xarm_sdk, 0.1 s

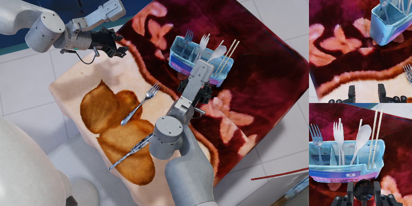R 511 -14 183, 76 32 -56, 42 -91 5, 28. L 409 224 170, 66 -13 -74, -20 -98 0, 33. Camera 218 -186 1020, 18 23 -96, 79 -61 0
right.set_servo_cartesian([510.8, -14.2, 183.5, 175.3, -55.7, 28.5])
right.set_gripper_position(333)
left.set_servo_cartesian([409.0, 224.4, 170.2, -179.7, -42.1, -11.9])
left.set_gripper_position(393)

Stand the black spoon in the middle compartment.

right.set_servo_cartesian([516.3, -4.7, 202.1, 176.3, -64.2, 26.2])
right.set_gripper_position(271)
left.set_servo_cartesian([408.9, 224.6, 170.2, -179.7, -42.1, -11.9])
left.set_gripper_position(401)
